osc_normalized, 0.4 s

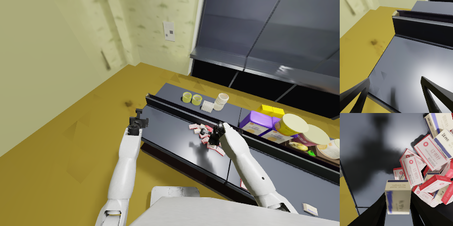R 456 -247 114, -1 0 -100, 90 -43 -1, 36. L 605 294 178, 79 7 -61, -1 -99 -14, 89. Base. Camera 158 60 896, 58 1 -82, 2 -100 0

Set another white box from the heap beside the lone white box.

[-0.209, -0.290, -0.001, 0.001, 0.003, -0.002, 0.24, 0.000, 0.000, 0.000, 0.000, 0.000, 0.000, -0.97, 0.000, 0.000, 0.000]
